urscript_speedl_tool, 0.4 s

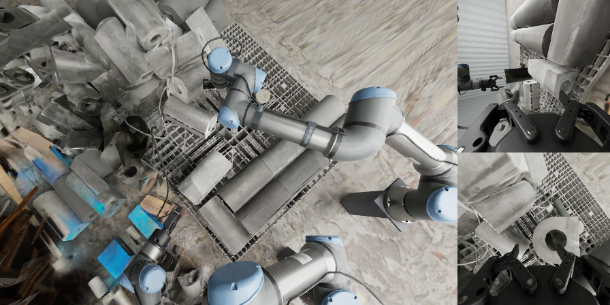R -30 904 507, -2 97 23, 99 0 10, 87. L -201 975 -34, 45 46 77, -24 89 -39, 88. Camera 1204, 1 97 22, 100 -1 0

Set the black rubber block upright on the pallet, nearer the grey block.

speedl(in_tool([0.000, 0.001, 0.010, 0.00, 0.00, 0.00]), a=5) # right
rq_move(0) # right
speedl(in_tool([0.000, 0.000, 0.000, 0.00, 0.00, 0.00]), a=5) # left
rq_move(0) # left
